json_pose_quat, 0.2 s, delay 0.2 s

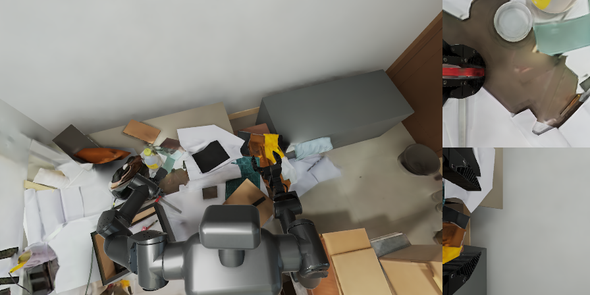R 490 -229 246, 96 15 -24, 16 -99 3, 105. L 353 386 14, 7 -5 -100, -56 -83 0, 16. Camera 28 21 1394, 41 -2 -91, -6 -100 -1
{"right": {"position": [0.490, -0.229, 0.246], "rotation": [0.039, -0.785, -0.072, -0.614], "gripper": 0.105}, "left": {"position": [0.353, 0.386, 0.014], "rotation": [0.015, 0.955, -0.294, 0.042], "gripper": 0.016}}

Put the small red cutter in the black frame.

{"left": {"position": [0.370, 0.401, 0.072], "rotation": [0.012, 0.947, -0.319, 0.042], "gripper": 0.000}}
